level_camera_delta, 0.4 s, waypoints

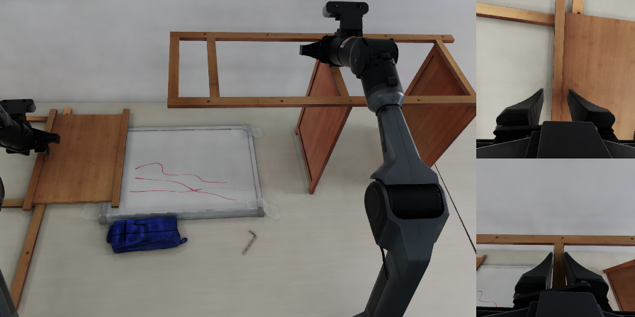R 243 513 704, -7 57 82, 100 0 8, 19. L -461 820 610, 3 96 28, 100 -5 7, 42. Camera 860, 6 80 60, 100 -8 0

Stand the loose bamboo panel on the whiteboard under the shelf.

R500500500499500500481 L503517499499500498501
